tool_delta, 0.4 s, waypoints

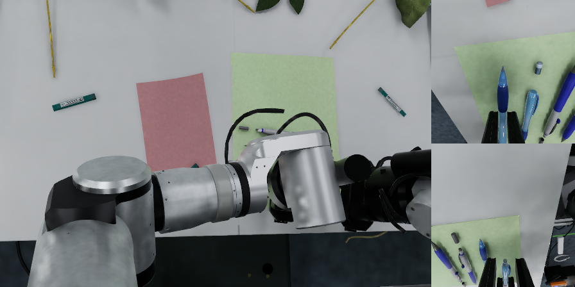R 372 807 33, -22 98 2, -11 0 -99, 22. L 278 827 44, 16 99 -2, 11 0 99, 10. Camera 860, 18 97 14, 98 -19 0

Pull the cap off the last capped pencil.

R499500504500501500502 L497500505500500500490
